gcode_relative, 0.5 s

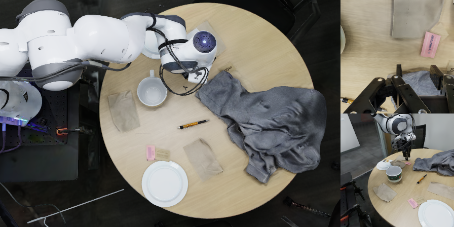R 671 100 98, 2 -2 -100, 84 54 1, 50. Camera 552 -211 1381, 0 12 -99, 100 -4 0

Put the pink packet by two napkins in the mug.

G91 G1 X9.7 Y13.8 Z-16.6 A0.4 B-0.1 C-2.1 S50.6
